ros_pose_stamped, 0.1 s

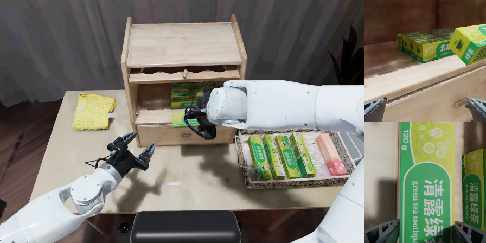R 486 -61 243, 41 26 -87, 90 5 44, 42. L 429 123 206, 84 -51 -21, -52 -85 0, 70. Camera 1 3 910, 58 -1 -81, -1 -100 0
right_pose: {position: {x: 0.4860, y: -0.0612, z: 0.2429}, orientation: {x: 0.647, y: 0.720, z: 0.243, w: 0.069}}
right_gripper: {position: 0.0415}
left_pose: {position: {x: 0.4294, y: 0.1233, z: 0.2064}, orientation: {x: 0.748, y: -0.208, z: 0.606, w: 0.172}}
left_gripper: {position: 0.0699}

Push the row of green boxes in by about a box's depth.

right_pose: {position: {x: 0.4891, y: -0.0613, z: 0.2418}, orientation: {x: 0.643, y: 0.719, z: 0.252, w: 0.079}}
right_gripper: {position: 0.0292}
left_pose: {position: {x: 0.4294, y: 0.1233, z: 0.2064}, orientation: {x: 0.749, y: -0.207, z: 0.606, w: 0.171}}
